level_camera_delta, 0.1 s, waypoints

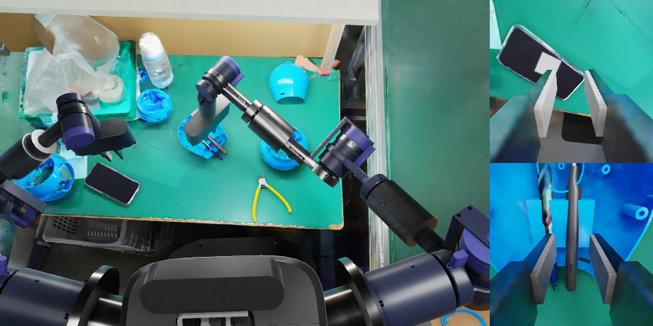R -129 1211 532, -8 99 7, 66 0 75, 28. L -383 1123 427, 1 100 -1, 98 0 21, 24. Camera 1267, -1 94 34, 100 1 0

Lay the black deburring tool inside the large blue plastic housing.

R500475502500501500498 L500500500501500500499
